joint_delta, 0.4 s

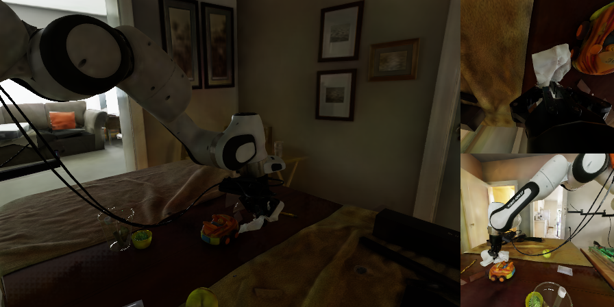R joints 12 57 -9 -77 5 143 -8, 776 58 47, 18 -6 -98, -22 97 -10, 15. Camera 202 -444 480, 64 72 -27, 75 -66 1

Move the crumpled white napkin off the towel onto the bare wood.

R499523498503505531513540
